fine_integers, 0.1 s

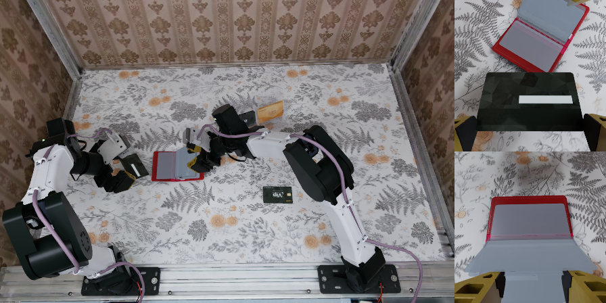R 345 134 46, -3 85 -53, 100 2 -2, 45. L 279 311 113, 32 -48 -81, -82 -57 1, 84. Camera -162 -1 947, 50 3 -86, 0 -100 -3
34489,13414,4557,-15909,-16086,-8648,4491,27877,31056,11267,24283,-12698,7671,8408

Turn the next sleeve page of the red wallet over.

34326,14106,4454,-15423,-16084,-8821,4616,27887,31051,11283,24279,-12713,7681,7692
